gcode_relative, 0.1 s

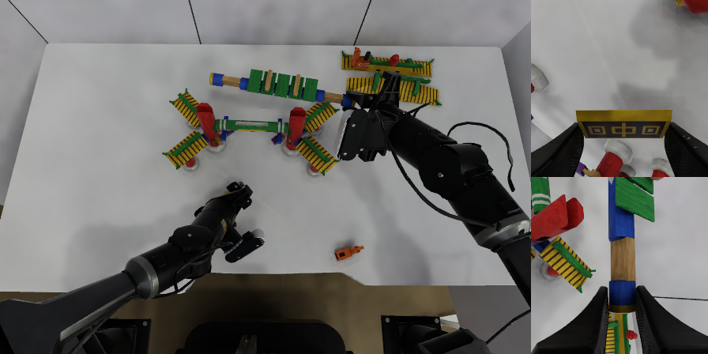R 415 -150 227, 73 38 -57, 65 -12 75, 20. L 288 74 56, 58 -16 -80, -45 76 -47, 63. Camera 121 4 750, 29 0 -96, 0 -100 0

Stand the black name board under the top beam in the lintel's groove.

T1 G91 G1 X0.6 Y11.0 Z-4.7 A0.0 B0.9 C1.4 S0.0
T2 G91 G1 X6.5 Y-3.3 Z5.2 A-4.9 B0.3 C6.9 S22.6
